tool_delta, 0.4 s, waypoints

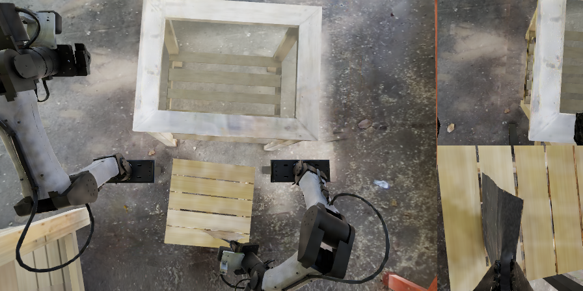R 79 934 -257, -43 85 31, 22 -24 95, 8. L -344 625 269, -1 88 48, 100 0 1, 94. Camera 941, 3 100 9, 100 -3 0

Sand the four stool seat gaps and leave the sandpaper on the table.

R516506472502500502492 L500500500
